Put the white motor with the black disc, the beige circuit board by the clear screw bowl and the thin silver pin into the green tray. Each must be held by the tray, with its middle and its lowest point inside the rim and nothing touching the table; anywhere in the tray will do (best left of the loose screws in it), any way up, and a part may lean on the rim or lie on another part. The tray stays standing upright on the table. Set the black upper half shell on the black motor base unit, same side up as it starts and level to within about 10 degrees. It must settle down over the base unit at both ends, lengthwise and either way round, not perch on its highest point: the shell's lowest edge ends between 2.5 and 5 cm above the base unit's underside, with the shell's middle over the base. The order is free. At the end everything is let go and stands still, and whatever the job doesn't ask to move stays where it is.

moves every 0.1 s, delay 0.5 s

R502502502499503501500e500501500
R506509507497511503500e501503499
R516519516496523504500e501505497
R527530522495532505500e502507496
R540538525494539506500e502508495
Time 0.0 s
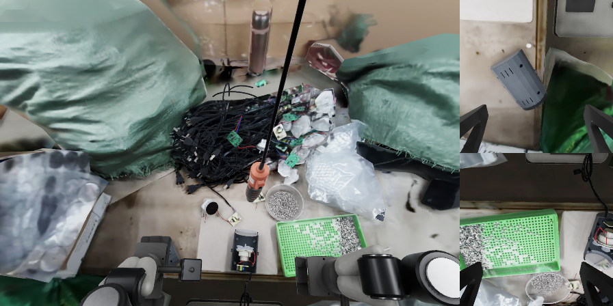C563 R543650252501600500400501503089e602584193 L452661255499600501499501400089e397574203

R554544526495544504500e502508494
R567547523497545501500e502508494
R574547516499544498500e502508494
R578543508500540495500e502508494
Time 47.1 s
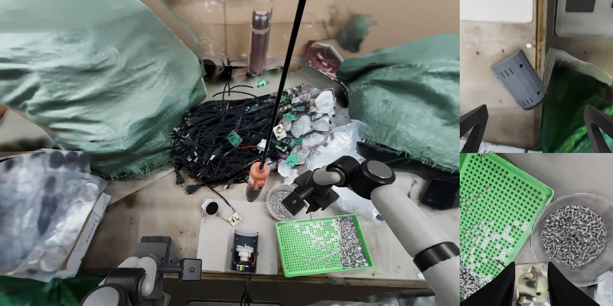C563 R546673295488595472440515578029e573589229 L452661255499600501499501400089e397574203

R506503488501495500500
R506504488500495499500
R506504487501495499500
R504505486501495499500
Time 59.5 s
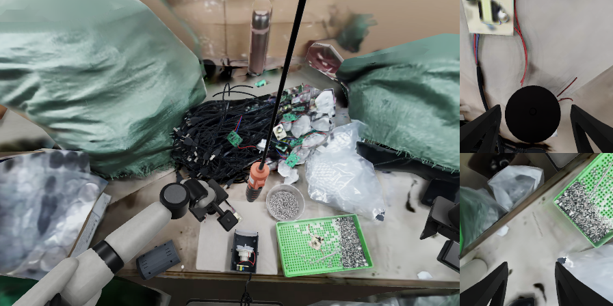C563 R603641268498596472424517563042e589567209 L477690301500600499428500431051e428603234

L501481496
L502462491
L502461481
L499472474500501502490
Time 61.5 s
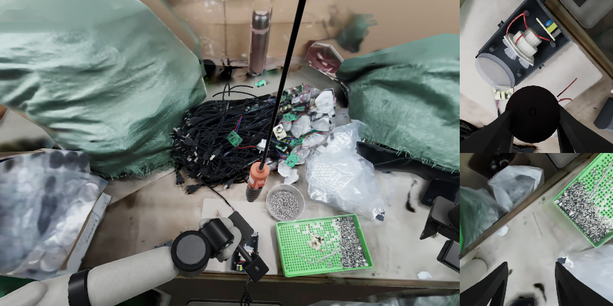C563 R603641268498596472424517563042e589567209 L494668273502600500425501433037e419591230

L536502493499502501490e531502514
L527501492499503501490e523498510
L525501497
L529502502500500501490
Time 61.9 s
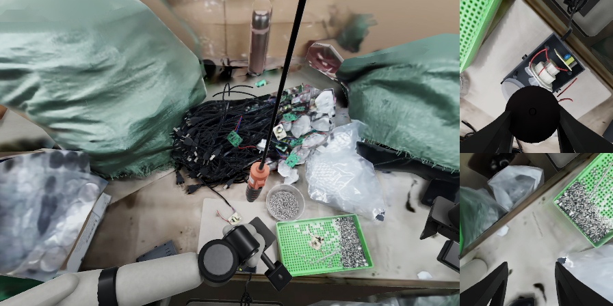C563 R603641268498596472424517563042e589567209 L506667269502600500425502434037e426594234

L537503499
L527501495
L525506497499502500490
L525513502e530502505
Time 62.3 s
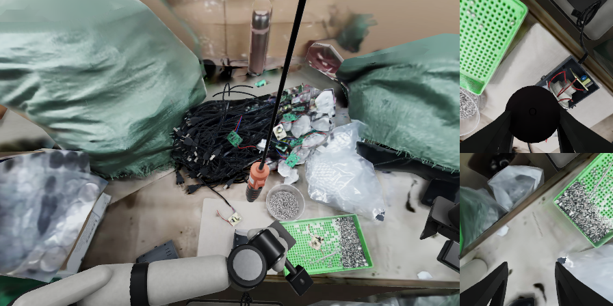C563 R603641268498596472424517563042e589567209 L518668268501600501424501436037e436595238

L532516502499502501490e537504504
L527507496499503500490
L519511496
L512520497
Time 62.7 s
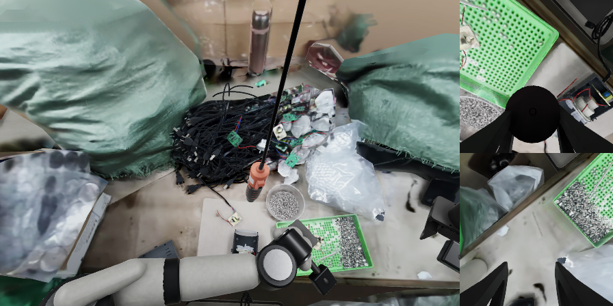C563 R603641268498596472424517563042e589567209 L530668269502600501423502437037e447597240

L509523500
L506515498
L506511496
L503512498
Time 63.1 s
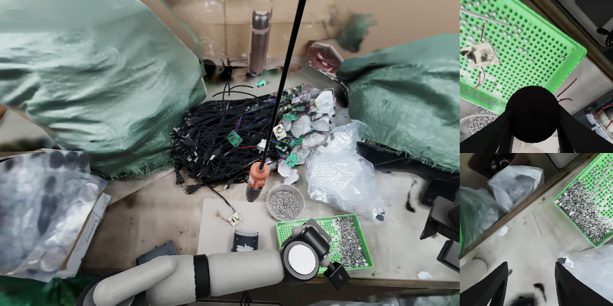C563 R603641268498596472424517563042e589567209 L540673269501600500422501438037e456599241

L499514498
L499512497
L501509498
L501508498
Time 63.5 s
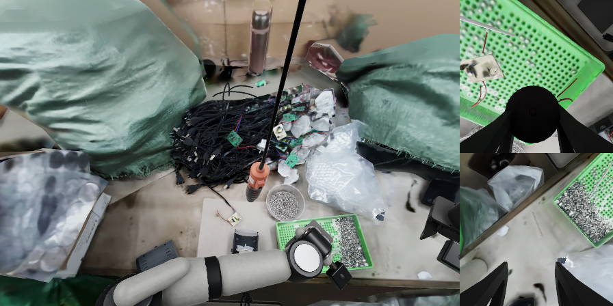C563 R603641268498596472424517563042e589567209 L542679270501600500422501437037e460603240

L500508498
L500508498
L500508498
L500506497
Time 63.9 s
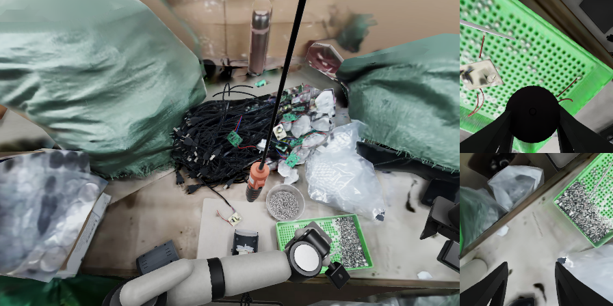C563 R603641268498596472424517563042e589567209 L542683270501600499423501437037e461604239

L500504497
L500502498
L500502499
L499502499
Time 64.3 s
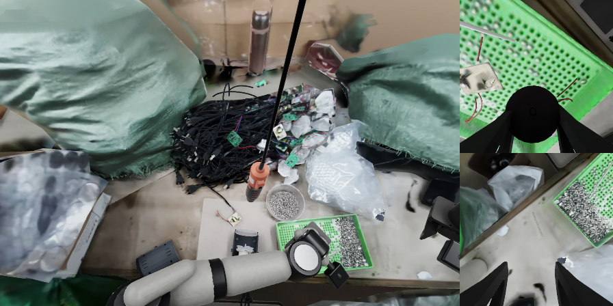C563 R603641268498596472424517563042e589567209 L542685270501600499423501437036e462605239

L499502499
L500501498
hold
hold
hold
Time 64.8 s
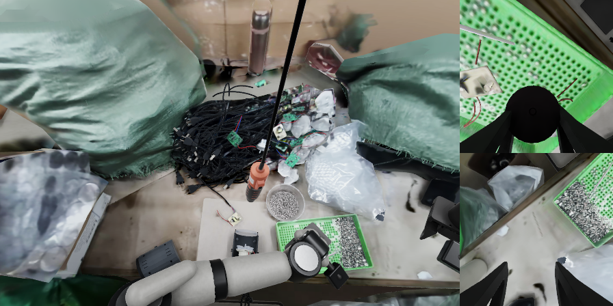C563 R603641268498596472424517563042e589567209 L542686270501600499422500437036e462606239

L500500500500501500538
L500500500500500500538
L500500500500500500533
L500500500500500500513
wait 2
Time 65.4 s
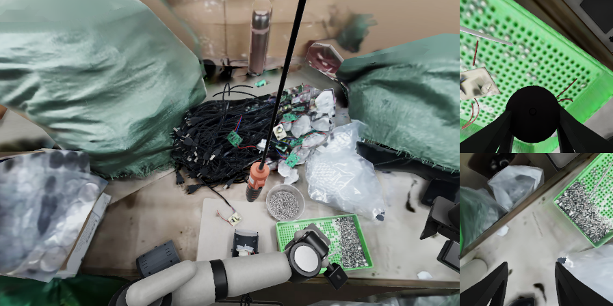C563 R603641268498596472424517563042e589567209 L542686269501600499422500438039e462606239

hold
hold
hold
hold
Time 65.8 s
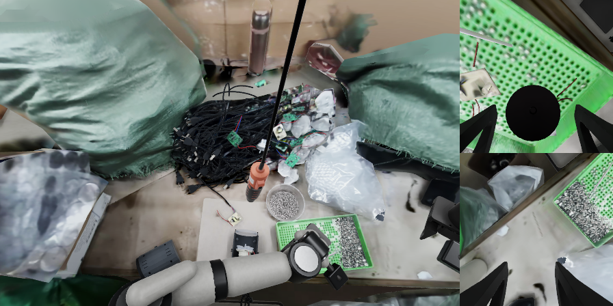C563 R603641268498596472424517563042e589567209 L542686269501600499422500438072e461604239

hold
L498482500
L497463500
L486462500500506501500
L473473503500511501500
L459489502499514502500
L455495502499515502500
L469497502499509501500
L472497501500510500500
L469497498500515499500
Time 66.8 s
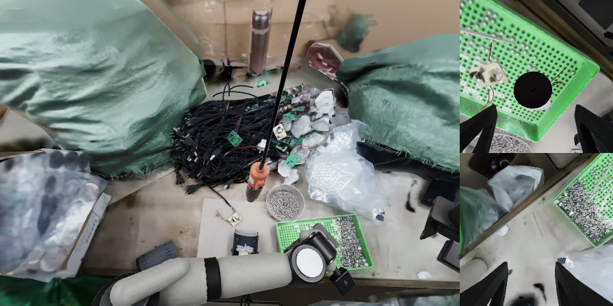C563 R603641268498596472424517563042e589567209 L540674268502600501415502447072e456599240

L474496500500510500500
L468499503500509501500
L465499500500514500500
L472498500500511500500
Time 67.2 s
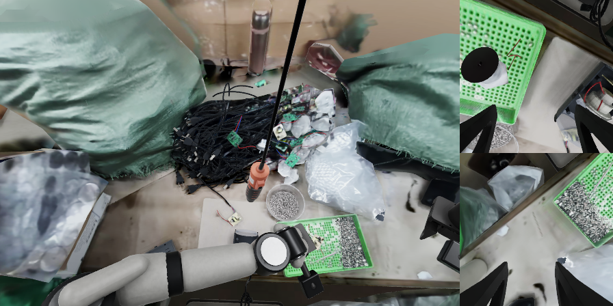C563 R603641268498596472424517563042e589567209 L527674268500600500407500463072e444594240

L468499503501510501500
L467499500501515500500
L473499500500511501500
L469500502500509502500
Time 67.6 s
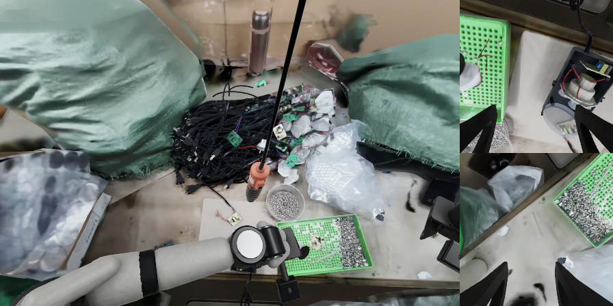C563 R603641268498596472424517563042e589567209 L516672266502600499402502483072e436590238

L466499500501514500500
L471499502501510500500
L468500502501510501500
L468500499501515500500
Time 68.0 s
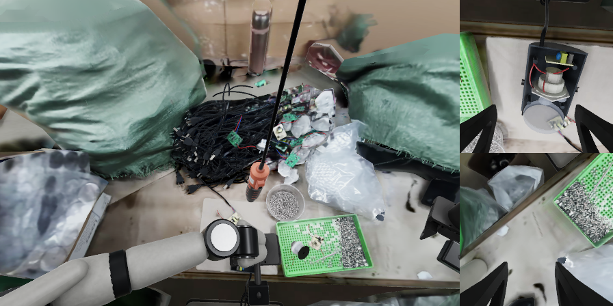C563 R603641268498596472424517563042e589567209 L505673266501600499400501499072e429586235

L472500500500510501500
L469501501500510502500
L468501500501515500500
L473500502501510500500
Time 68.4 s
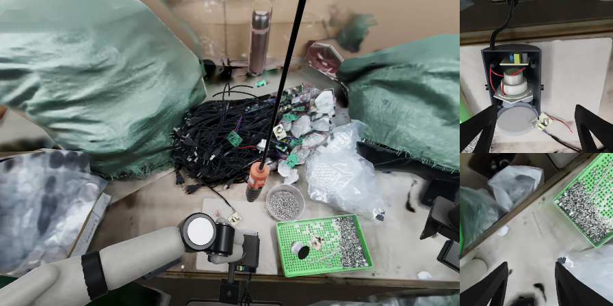C563 R603641268498596472424517563042e589567209 L495673266501600499401502517072e424583233

L470501502500509501500
L470501500500515500500
L476501501501510499500
L473504499500510500500
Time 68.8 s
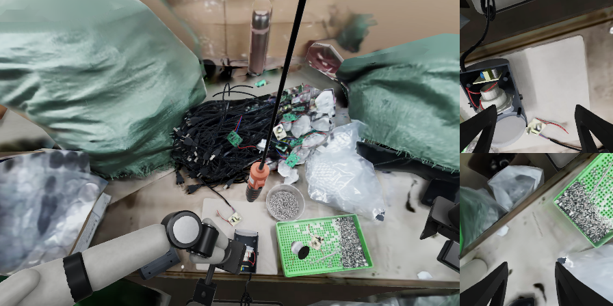C563 R603641268498596472424517563042e589567209 L484674265501600499407501537072e420581230

L470504498500515499500
L477502499500510499500
L472505498500509500500
L469506498500515500500
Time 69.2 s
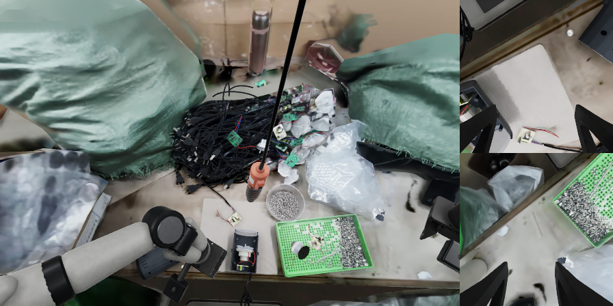C563 R603641268498596472424517563042e589567209 L471675265499600499414500551072e416581227

L477504498500511500500
L475506498500508501500
L477505499500511500500
L476506497499511499500
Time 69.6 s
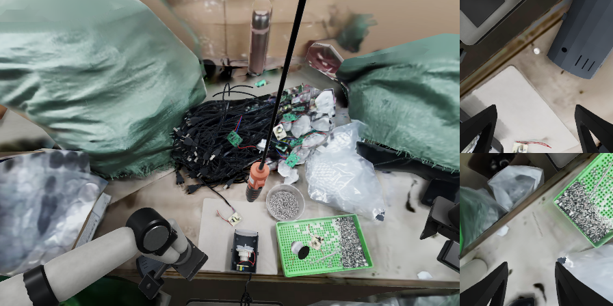C563 R603641268498596472424517563042e589567209 L462677265500600500425500566072e411582224

L482504496499506500500
L486501500501504500500
L487500504502505500500e505482501
L484501502501505501500e507479502
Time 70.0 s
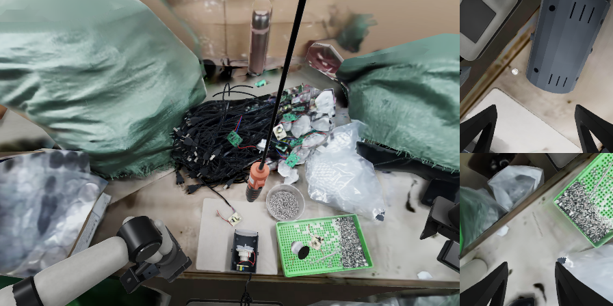C563 R603641268498596472424517563042e589567209 L453679265500600500438500578072e408583221

L485498505501504502500
L497495508502504499500
L497498505501503499500
L492501501500502500500e508487503
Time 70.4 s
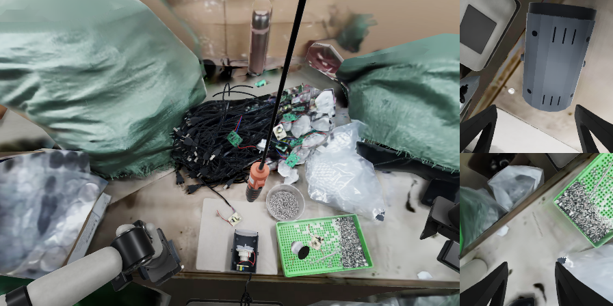C563 R603641268498596472424517563042e589567209 L447682263501600499446502584072e407581219

L491501501501502501500e510485504
L494497505502502500500
L500495509502502499500
L498497504
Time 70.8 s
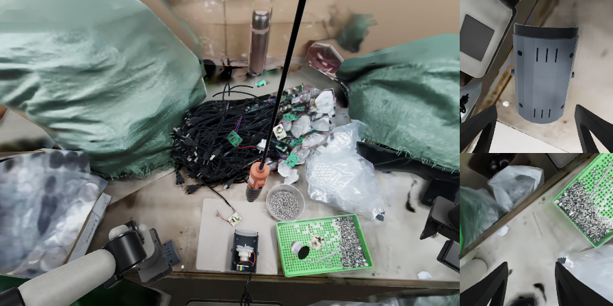C563 R603641268498596472424517563042e589567209 L444682263501600499450501587072e409576219

L498498504e505494502
L499498503e505494502
L500497504
L502497504
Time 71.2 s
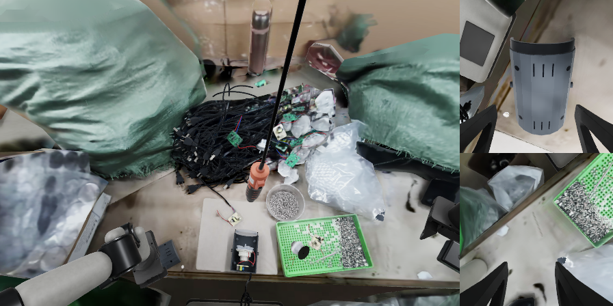C563 R603641268498596472424517563042e589567209 L441683263501600499453502588072e411573220

L500499502
L500499502
hold
hold
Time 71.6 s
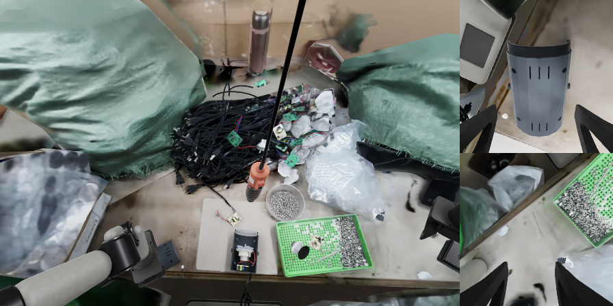C563 R603641268498596472424517563042e589567209 L440683263500600498454501589072e412572220

hold
hold
hold
hold
L500511502501500500518
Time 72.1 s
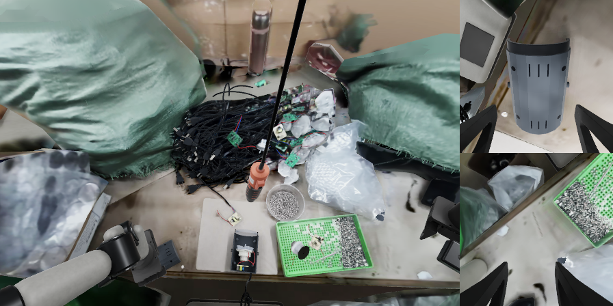C563 R603641268498596472424517563042e589567209 L440683263500600499454501589072e412572220

L499519502501499500518
L499522499500499500510
L501514498e511500509
L502510501e514496510
L501508502
L502508503
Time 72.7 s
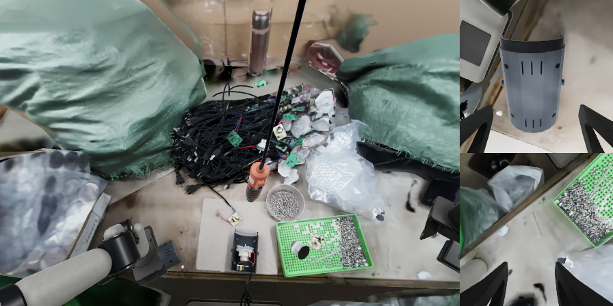C563 R603641268498596472424517563042e589567209 L440685265500600501453499588088e413573221

L501508499
L499509498e511498507
L500509498e514497508
L500506499
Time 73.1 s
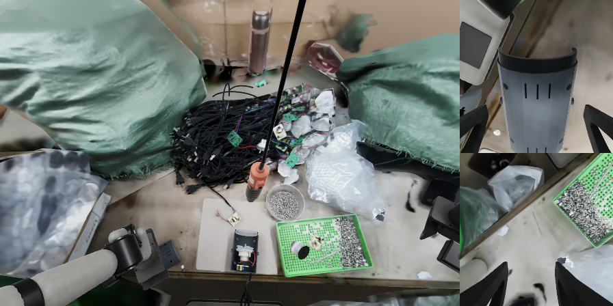C563 R603641268498596472424517563042e589567209 L440691264500600500453500588089e416575224

L502503504
L501504501
L500503499
L501502498e504499502
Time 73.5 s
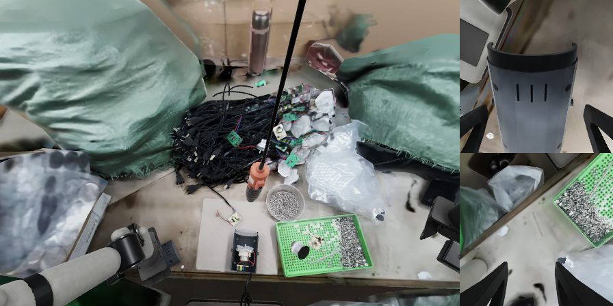C563 R603641268498596472424517563042e589567209 L439695263500600499452501588089e418575226

L501502498e504499502
L500502498
hold
L498501499
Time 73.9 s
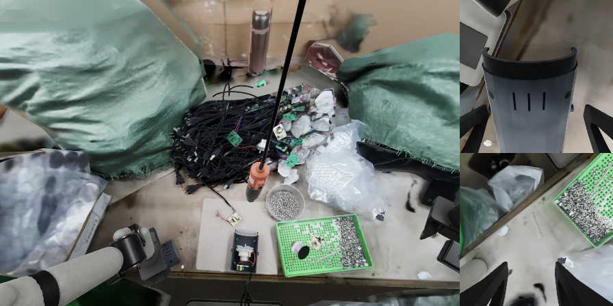C563 R603641268498596472424517563042e589567209 L440695265500600500453499588089e420575227

hold
hold
hold
hold
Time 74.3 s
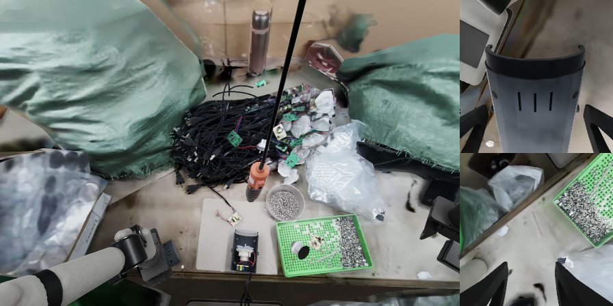C563 R603641268498596472424517563042e589567209 L441695264500600500453500588089e421575228

L500500500500501500460
L500500499500501500460
L500500499500500500460
L500500499500500500460
L500500499500500500460
L500500499500500500460
L505483501500498500490
L510467502500497500490
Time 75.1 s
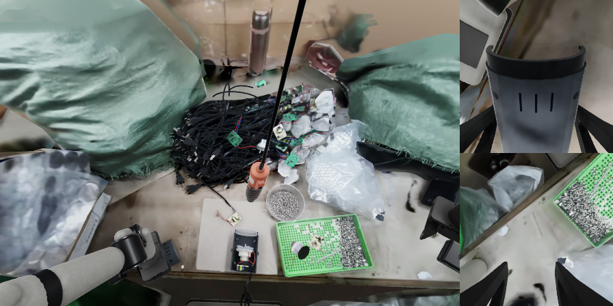C563 R603641268498596472424517563042e589567209 L441695264501600500453500588070e421575228

L522466506501491500490
L527474509501486500490
L527484506500488499490
L528487503499489499490
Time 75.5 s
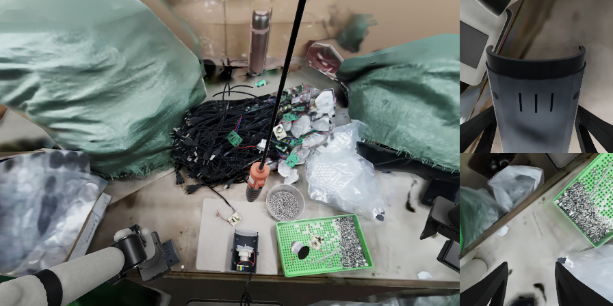C563 R603641268498596472424517563042e589567209 L441694264500600500453500588070e421574227

L532485505500487500490
L533485506501489499490
L533487505500489499490
L533488504499487500490
